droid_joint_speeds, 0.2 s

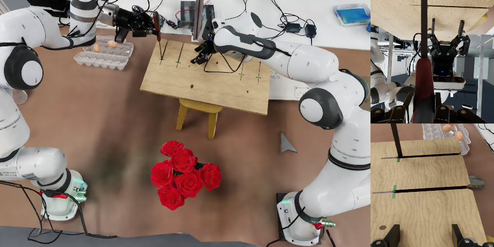R joints 20 34 19 -89 34 146 -71, 619 -3 257, 11 64 -76, 98 -17 0, 71. L joints 6 24 -20 -97 -75 101 -66, 603 164 415, -15 -97 -17, 99 -14 -6, 30. Camera -206 -18 1196, 44 3 -90, 9 -100 2

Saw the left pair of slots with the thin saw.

[0.00, 0.00, 0.00, 0.00, 0.00, 0.00, 0.00, 0.20, -0.01, 0.19, 0.00, 0.06, 0.04, 0.00, -0.01, 1.00]
